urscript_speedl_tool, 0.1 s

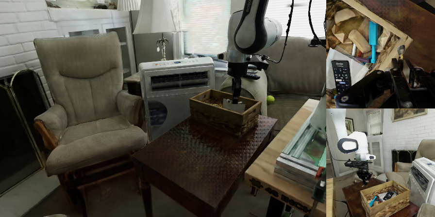R 288 346 751, 3 100 -1, -26 0 -97, 14. Camera 523, -3 44 90, 100 7 0

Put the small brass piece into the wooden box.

speedl(in_tool([0.053, -0.125, 0.052, 0.00, -0.02, 0.15]), a=5)
rq_move(255)
